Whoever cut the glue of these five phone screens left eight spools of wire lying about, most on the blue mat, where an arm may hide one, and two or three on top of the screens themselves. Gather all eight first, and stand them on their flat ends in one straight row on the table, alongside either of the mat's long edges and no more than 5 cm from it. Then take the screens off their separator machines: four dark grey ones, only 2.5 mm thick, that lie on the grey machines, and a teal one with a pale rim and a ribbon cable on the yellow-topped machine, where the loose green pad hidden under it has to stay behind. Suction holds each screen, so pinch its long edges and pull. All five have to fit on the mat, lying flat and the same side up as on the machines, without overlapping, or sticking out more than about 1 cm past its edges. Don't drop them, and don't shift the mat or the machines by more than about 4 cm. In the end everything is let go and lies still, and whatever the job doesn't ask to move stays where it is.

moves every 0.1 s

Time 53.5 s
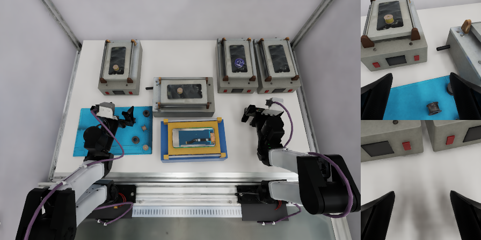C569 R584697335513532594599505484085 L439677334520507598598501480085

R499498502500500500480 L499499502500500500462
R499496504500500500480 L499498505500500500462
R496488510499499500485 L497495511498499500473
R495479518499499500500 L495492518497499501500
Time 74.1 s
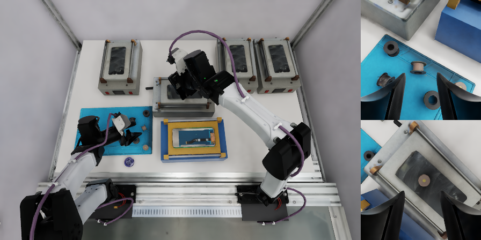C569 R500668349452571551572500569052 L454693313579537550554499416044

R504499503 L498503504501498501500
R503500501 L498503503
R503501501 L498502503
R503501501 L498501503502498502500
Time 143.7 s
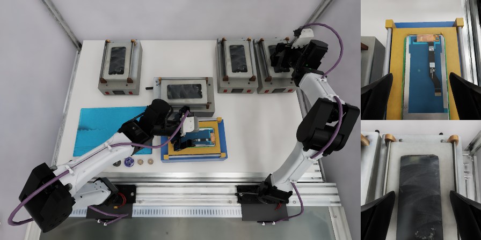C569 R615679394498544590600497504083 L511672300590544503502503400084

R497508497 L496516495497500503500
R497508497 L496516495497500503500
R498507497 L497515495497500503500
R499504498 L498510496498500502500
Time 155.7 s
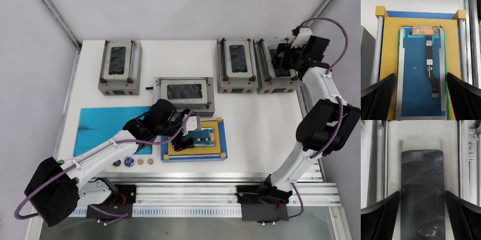C569 R614681389500560580600498502068 L511678299587550500503494400075

R499429520521498500500 L504489502503501496490
R499429519521498500500 L504489502503501496490
R499431519520498500500 L504489502503501496490
R500432519520498499500 L504490501503501496490
R499445519518497498500 L504490501503502496490
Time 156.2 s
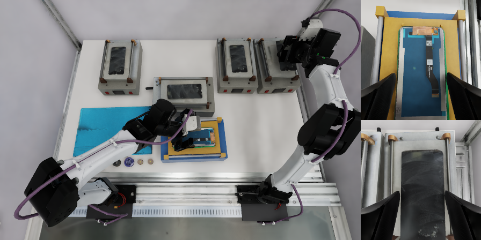C569 R615665390501551586600498500068 L511677299587549500503494400075

R496477516512496498500 L504491502503502496490
R496507514505497499500 L503495503504501498490
R498521511 L498512499499500503490
R500523509 L494526496495500507490
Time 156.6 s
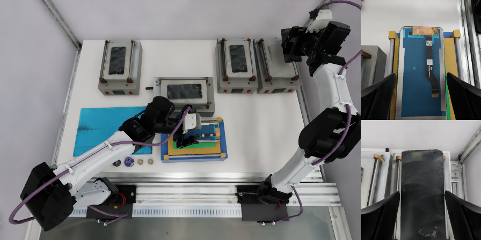C569 R615658392499542591600497502068 L514668301591541502502502400075

R502524506 L493527496494499508490
R502520503 L493526496494499508490
R501509501 L493522495495499507490
L493516496496499505490
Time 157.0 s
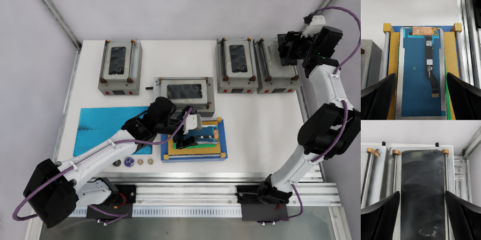C569 R615665393499545589600498502068 L513673300589545500501498400075

R501493500 L495510498498499503490
R500494500 L498505500
R500495499
R500495499
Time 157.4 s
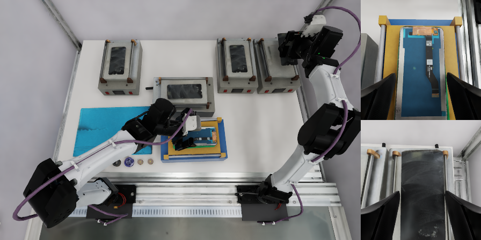C569 R615664394499544590600498502068 L512675300588547500502496400075

R500496499
R500496499
R500496499
R500496499
R500496499
R500496499
R500496499
R499496499 L501498500
R499496499 L501497501
R499496499 L502495501
R499496499 L503493501
R499496499 L504491500
R499496499 L504489501
R499497499 L504486501
R499497500 L504480501
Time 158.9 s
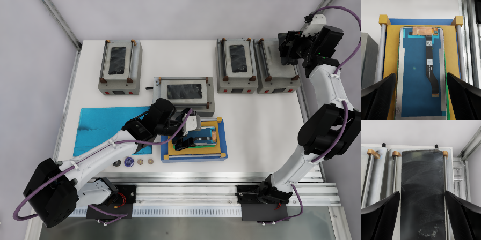C569 R615664393499544590600498502068 L512675300588547500502496400075

L504475501
L504471500
L503469499
L501470498
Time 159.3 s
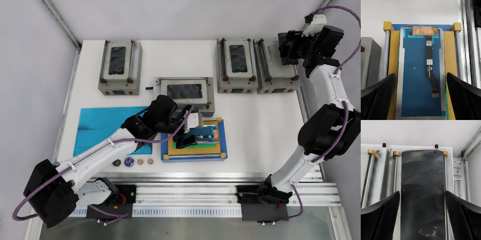C569 R615664393499544590600498502068 L513671300588547500502497400075

L500471498
L500476497
L500479497
L500482498
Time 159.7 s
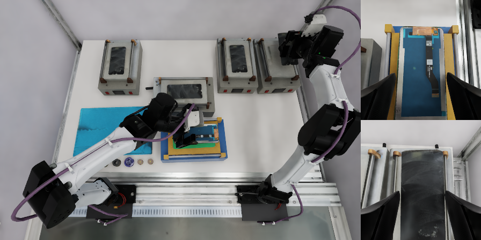C569 R615664393499544590600498502068 L513668300588548500502496400075

L500482498
L501481499
L501481499
L502482499
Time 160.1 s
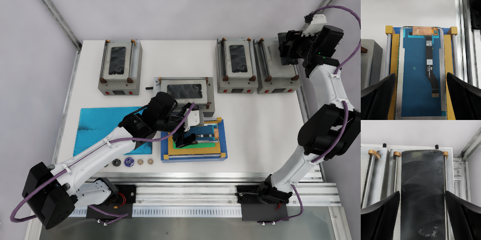C569 R615663393499544590600498502068 L513666300588547500502497400075

L501488499
L500497499
L499503500
L500504500
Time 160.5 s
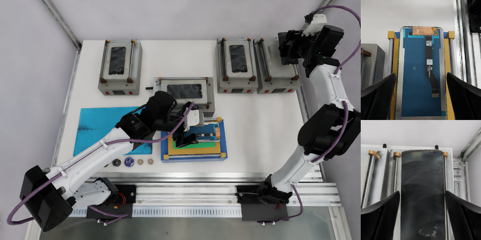C569 R615663393499544590600497502068 L513663300589546500502498400075

L500504500
L500503501
L500503501
L500503501
L500503501
L500503501
L500503500
R496502498 L497503501
R492502495 L493503501
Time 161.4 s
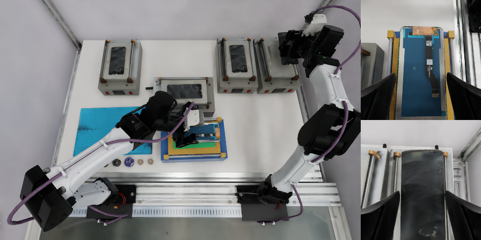C569 R615663393499544590600497503068 L513663300589546500502497400075

R479502488 L485503502500499501490
R468503481 L479504502
R460500476 L470505503500497501490
R459493477 L464504501500497500490
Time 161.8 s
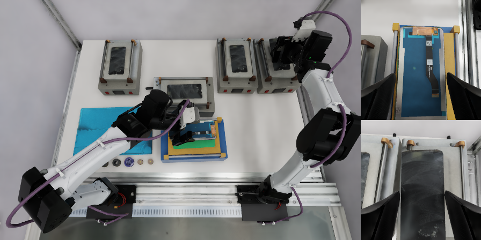C569 R604666388497547588600497505068 L509664302588548504506497400075

R462491479503502501500 L463503498500496499490
R465494479503503501500 L464502497500496499490
R466499479502504501500 L465503498500494499490
R466502477501504501500 L466505498500493500490
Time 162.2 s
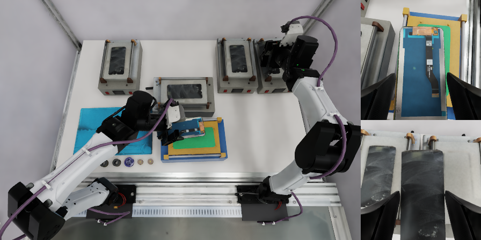C569 R591664382496546589600497506068 L498664304588547512515497401075

R465503477501504501500 L465506498500491500490
R466501477501504501500 L465507498499490500490
R467501477501504501500 L465507500499489501490
R467502477501504501500 L465508501499488501490
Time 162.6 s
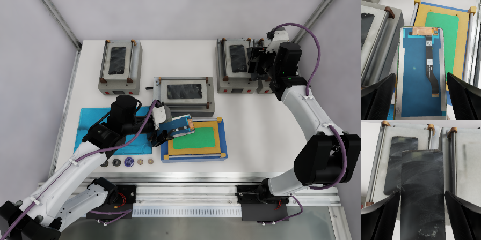C569 R578664375496547588600497506068 L489663305586546522525499403075

R467503477501505501500 L465509502498487502490
R467505477500505501500 L464511502497486502490
R467505477500505501500 L463511502497486502490
R469506477500505501500 L463512502497485501490
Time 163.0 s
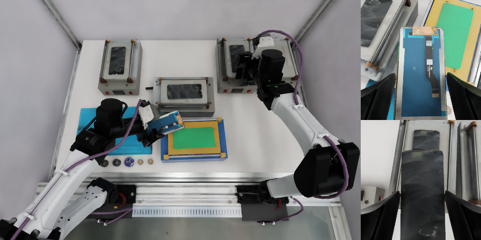C569 R564663368495546589600496507068 L479664307582546534538499407075

R470507476500505501500 L464513501497486501490
R470508476499506501500 L465512501497486501490
R470508476499506501500 L465512501497486502490
R470509476499506501500 L465513501497486502490
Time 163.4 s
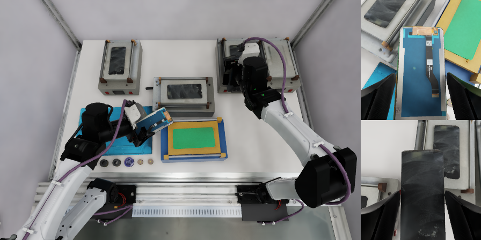C569 R551662362495545589600497507068 L469664308577545545551500414075

R471512474498506500500 L465514501496486501490
R472513473497506500500 L466515501496486501490
R473514473497507499500 L466516501496487501490
R474514473496507499500 L468517499497487501490
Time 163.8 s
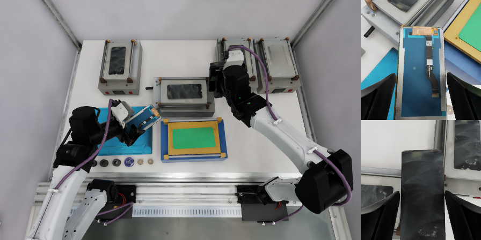C569 R538663355494545589600498508068 L458666310568546556564499423075

R474513473497507499500 L468517499497487501490
R475513474497507499500 L469517499498488501490
R474511476497507499500 L469517500498488501490
R473510478497507499500 L469518501498488501490
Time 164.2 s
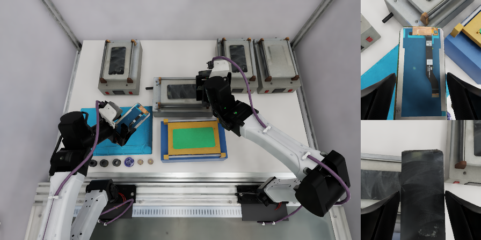C569 R526663347494546589600498508068 L448668312559546566575499434075

R472510480498507499500 L470520500498489501490
R471514481497507498500 L471519500499489501490
R472520480496507497500 L471518501500489501490
R472521480496507496500 L472517502501489501490
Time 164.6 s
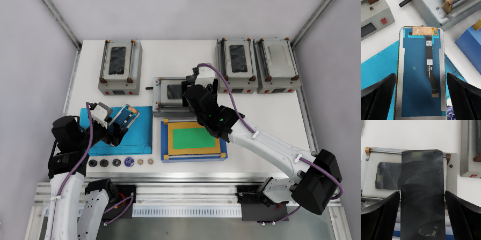C569 R513662340493546589600500508068 L439672312549548573584497446075

R472519480496507496500 L471515504501489501490
R472518480497507496500 L470514505502489501490
R473518480497507495500 L470513505502489502490
R474520480497507495500 L470515505502489502490
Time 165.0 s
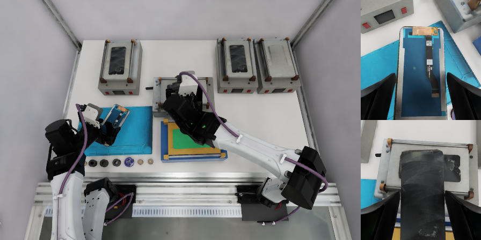C569 R499662333492547588600502508068 L430675313538549579591497458075

R474520480497507494500 L471517505501489502490
R474520480498507494500 L469517506501489502490
R474520480498507494500 L468517506501488502490
R475520480498507493500 L467516506501487502490
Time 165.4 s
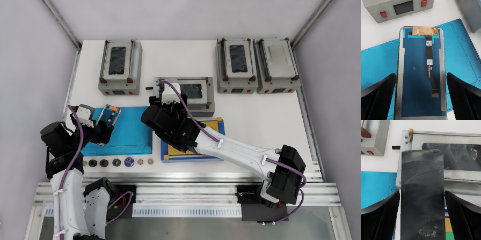C569 R486663327492548588600503507068 L421679315528549582595497469075

R476520480498507493500 L467516506502487502490
R476521480498507493500 L467515506502486502490
R477522480498507492500 L467515506501486502490
R477522480498506492500 L467514505501486502490
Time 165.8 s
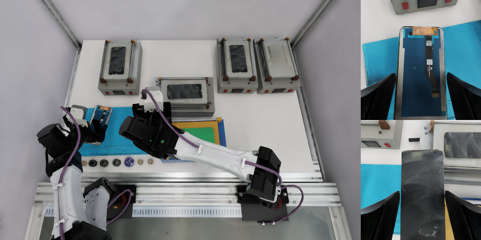C569 R473663320492549587600505507068 L412684316517550585598498482075

R478523480499506491500 L467513505501487502490
R480525480499506490500 L467513504502487502490
R482531482499506490500 L468513504502488502490
R484538483499506489500 L469513504502489501490
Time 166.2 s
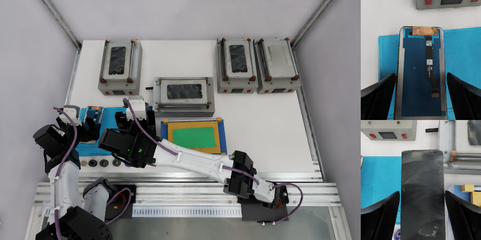C569 R460665313491551586600507506068 L404687318507550586600498493075

R494549488498506489500 L471512504502491502490
R501557492497505489500 L472511504502493502490
R509561497497505489500 L475511503502495502490
R510560500497504490500 L476510503503496503490
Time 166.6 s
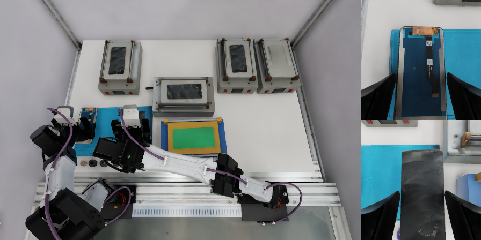C569 R456675310495554584600504504068 L396692319501552585600496502075

R509551501498503491500 L483506502503498503490
R508551501497503492500 L486505503503500503490
R507549502497502494500 L488504503503501503490
R507545502497502494500 L490504502503502503490
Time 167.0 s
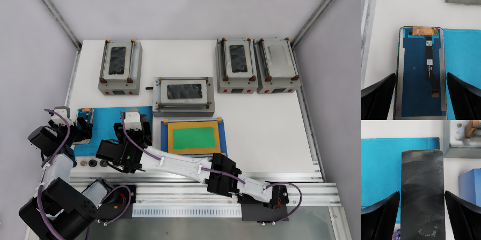C569 R456683309496555583600502503068 L392696319498552585600496505075

R509546502497502494500 L492504502503502503490
R508541503498502494500 L493501503504503504490
R510540503498502494500 L494501503504503503490
R510538503499502494500 L496503502503503503490
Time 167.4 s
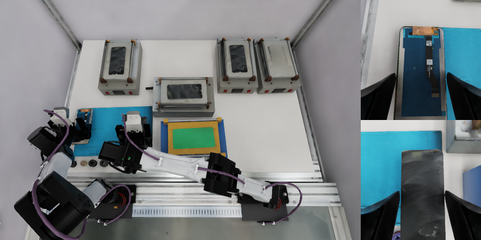C569 R456688309496556583600503503068 L390697320498552585600497505075

R511537503499502493500 L497503501503503503490
R511536504499502493500 L499502501503503503490
R511535504499502493500 L499504500503503502490
R512537503499502493500 L500505499503502502490
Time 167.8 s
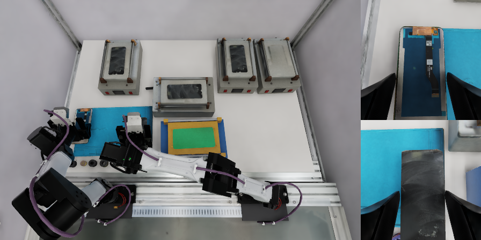C569 R455690309495556583600504503068 L389698320497551586600498505075

R513536503499502492500 L501506498502502501490
R514533503498502492500 L502504498502502501490
R513530503499502492500 L502502498502502501490
R514528503499502492500 L502502498502502501490
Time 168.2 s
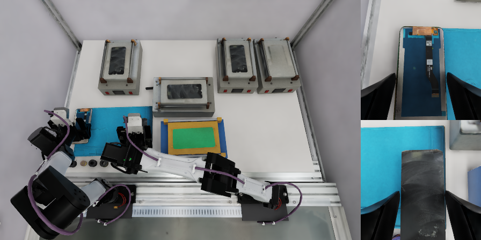C569 R455692309495556583600504503068 L389699321497551586600498505075

R514528503499502492500 L503502497
R515528503499502492500 L503503497
R513525503499502492500 L503503497
R509517502499502495500 L502501499
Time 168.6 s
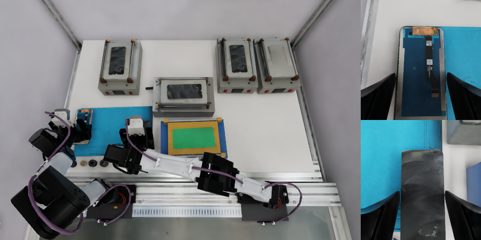C569 R457699308498558582600498503068 L389699320498550587600498504075

R505505502
R503497502
R502493503
R502493502
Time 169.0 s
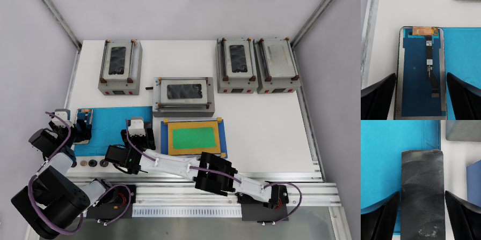C569 R458701308500558581600497502068 L389699320498549587600499503075

R501493502
R500493502
R499493501
R498493501
R498493501
R498493501
R498495502 L500502499
R498497502 L500503499
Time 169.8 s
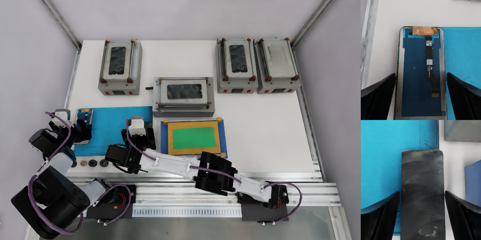C569 R459701309501558581600496502068 L390699320499549587600499503075

R498501504 L499507499
R497504505 L499509500
R497505505 L498508500
R497508504 L498506501
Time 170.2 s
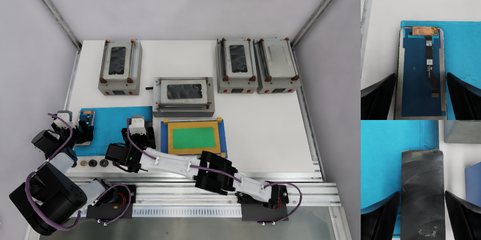C569 R458700310501558581600497501068 L390703319499551586600497503075

R497512503 L497504502
R498514502 L497504502
R499516501 L497505502
R501519501 L497504502
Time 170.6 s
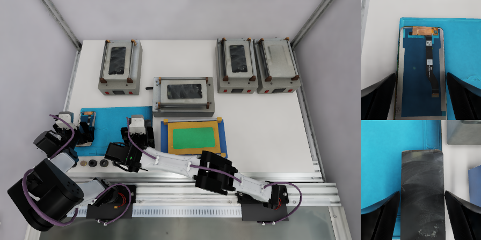C569 R457700310499558582600500501068 L390705319499551586600497503075

R502519500499499497500 L497501502
R503519500499499496500 L497499502
R503518500499499496500 L497498502
R503518500499499496500 L498498502
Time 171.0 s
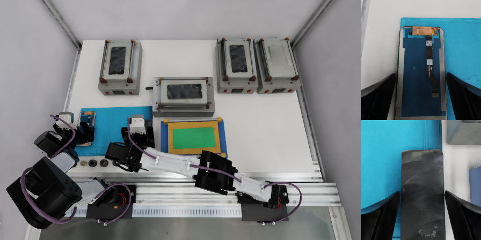C569 R457701310499557582600500501068 L390705319499550587600498503075

R502518499499499496500 L498499501
R502518499499499496500 L499499501
R502517499499499496500
R502515499499499497500
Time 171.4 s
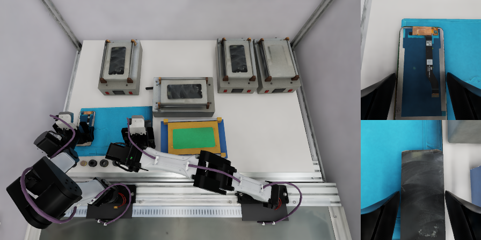C569 R457703310500558582600498501068 L389705320498549587600498503075

R502509499
R501503499
hold
hold
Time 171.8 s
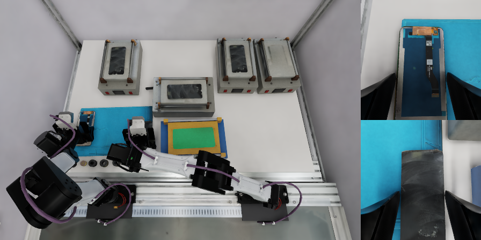C569 R458705310501558581600496502068 L389705320498549587600499503075

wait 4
R499498500
R499498500
R499498500
R499498500
R499498500500500501514 L500500500499501500514
R499498500500500501506 L500500500499501500508
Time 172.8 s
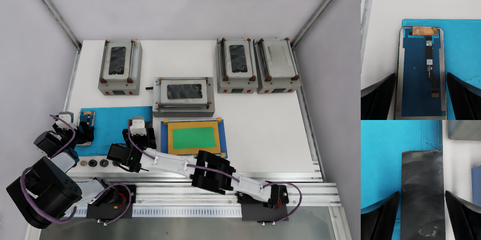C569 R458705310500558582600497502074 L389705320498549587600499503079

R499498500 L500500500499500500507
R500498500500500500495
R500495500501500500500 L500498500500500499500
R500493500503500500500 L500496500
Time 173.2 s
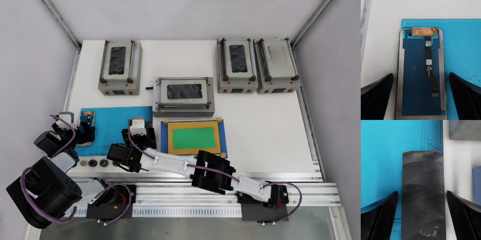C569 R458705310500558582600497502074 L390705320499549587600499502082

R500482500505500500500 L499490500501500500500
R501472500507500500500 L499484501502500500500
R501458501509500500500 L500473502503500501500
R502446503511500500500 L503466504503500501500
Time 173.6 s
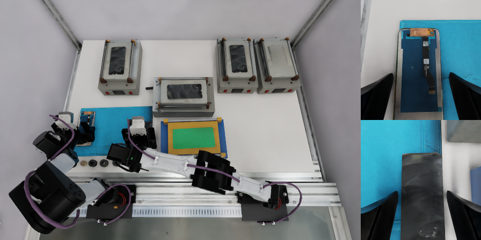C569 R458704311501556583600496501074 L390702319499549587600499502082

R501434502511500500500 L510465507502501500500
R499427500511500501500 L518469509500503499500
R498424499511500501500 L527478509498505498500
R501426497510500500500 L530484508496505497500
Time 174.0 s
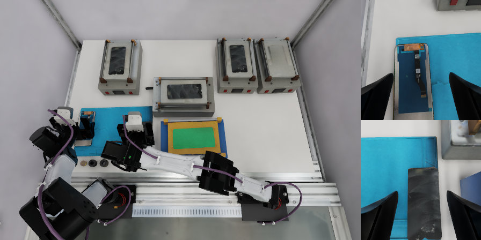C569 R457689313500550586600499500074 L396693322503546589600501496082

R506430497508500498500 L529487507495506498500
R509433498506499498500 L528486508496508499500
R517439502504499497500 L528486509496510499500
R523443506504500497500 L529487509497511500500
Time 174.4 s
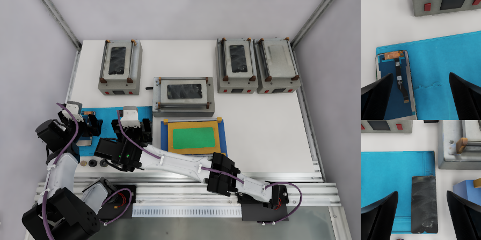C569 R458676313500548588600499501074 L405690324514549586599499484082

R529452512504500497500 L530487510497512501500
R532460517504500498500 L531486510498514501500
R538470524504501499500 L532484510499514502500
R538476529503501500500 L531484511500515502500
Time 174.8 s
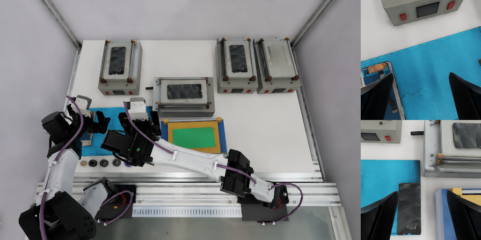C569 R468668317502547588600494500074 L415687327526550582596499471082

R534481529503500502500 L534485510500516501500
R530483528502498503500 L534485510500516501500
R528485526501497504500 L534486510500516501500
R527484526501497505500 L535487510500517501500
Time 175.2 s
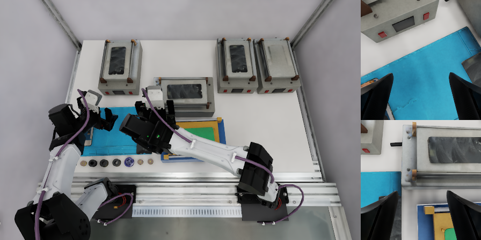C569 R481667326505546588600493498074 L425683330538551577590500456082

R526484527501497505500 L535487510500517501500
R527485527501496504500 L535486510500517501500
R526487527501496504500 L536485510500517501500
R527488526501496503500 L536485509500517501500
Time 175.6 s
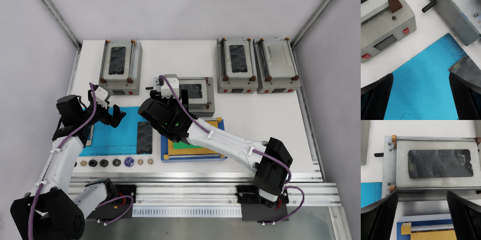C569 R493666335506547588600493497074 L435680333550551570581501442082

R526487526502496504500 L536486509500517500500
R526487526502496504500 L535487508500517500500
R526487526502495504500 L536487508500517500500
R525487527502495504500 L536486508500517501500
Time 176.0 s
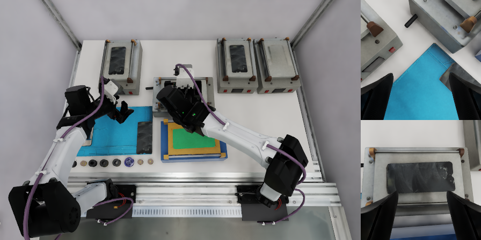C569 R505666344506548587600494496074 L444677336560551561571501429082

R525487527502495503500 L537486508500517501500
R525487527502495503500 L537486507500517501500
R525488527502495503500 L537488507500517500500
R526488527502495503500 L537489506499518500500
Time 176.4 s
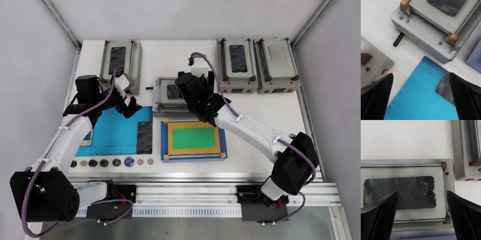C569 R516667352507549587600494496074 L455674339569552551558502419082

R526487527502495503500 L537490506499518500500
R526487527502495503500 L537490505499518500500
R525487527502494503500 L538492504500518500500
R525487527503494503500 L538492503500518500500
